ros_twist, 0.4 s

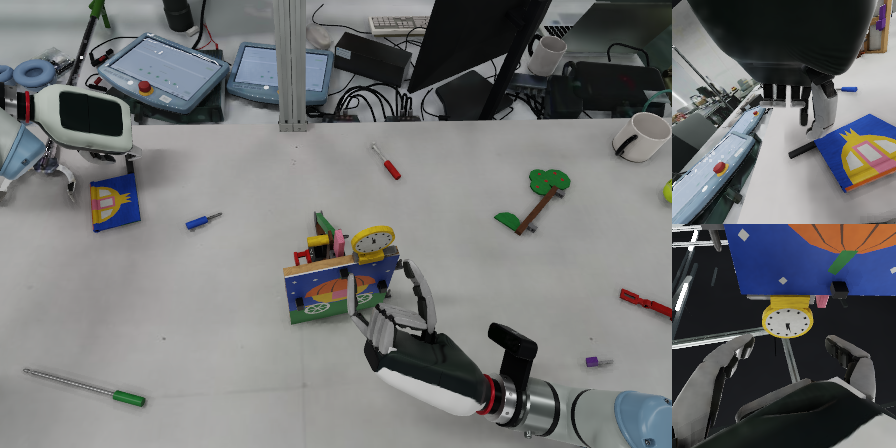R 446 -121 246, 85 19 50, -20 98 -3, 73, tips 32 90 211, 32 176 208, 11 102 144, -14 105 142, -31 108 141. L 822 387 59, 25 7 -97, 28 -96 1, 23, tips -28 102 209, -31 138 211, -15 98 148, 10 103 143, 26 109 141. Camera 189 -13 804, 52 -6 -85, -5 -100 4

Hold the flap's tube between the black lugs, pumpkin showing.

right_twist: {linear: {x: 0.000, y: 0.000, z: 0.000}, angular: {x: 0.00, y: 0.00, z: 0.00}}
right_gripper: {position: 0.079}
right_thumb: {thumb_x: 0.000, thumb_y: 0.000, thumb_z: 0.000}
right_index: {index_x: 0.000, index_y: 0.002, index_z: 0.000}
right_middle: {middle_x: 0.000, middle_y: 0.000, middle_z: 0.000}
right_ring: {ring_x: 0.000, ring_y: 0.000, ring_z: 0.000}
right_little: {little_x: 0.000, little_y: 0.000, little_z: 0.000}
left_twist: {linear: {x: 0.008, y: 0.000, z: -0.037}, angular: {x: 0.00, y: 0.00, z: -0.01}}
left_gripper: {position: 0.030}
left_thumb: {thumb_x: 0.000, thumb_y: 0.000, thumb_z: 0.000}
left_index: {index_x: 0.000, index_y: 0.000, index_z: 0.000}
left_middle: {middle_x: 0.000, middle_y: 0.000, middle_z: 0.000}
left_ring: {ring_x: 0.000, ring_y: 0.000, ring_z: 0.000}
left_little: {little_x: 0.000, little_y: 0.000, little_z: 0.000}
